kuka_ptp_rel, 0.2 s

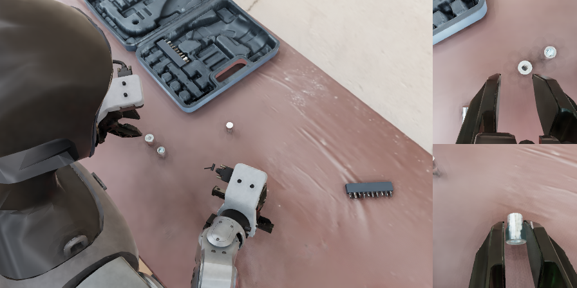R joints -10 -26 31 -30 26 38 -19, 267 -62 29, 81 30 -51, 38 -92 5, 15. L joints 13 109 -18 -53 -84 10 27, 177 156 60, 50 -26 -83, -53 -85 -6, 28. Camera 39 -212 710, 30 34 -89, 75 -67 0

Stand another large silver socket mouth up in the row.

R: PTP_REL {A1 1.07, A2 -4.07, A3 4.81, A4 2.93, A5 -8.45, A6 -13.47, A7 4.38}
R: GRIP(0.0)
L: PTP_REL {A1 -16.55, A2 11.40, A3 -17.55, A4 0.22, A5 -0.61, A6 -9.61, A7 -9.02}
L: GRIP(28.1)
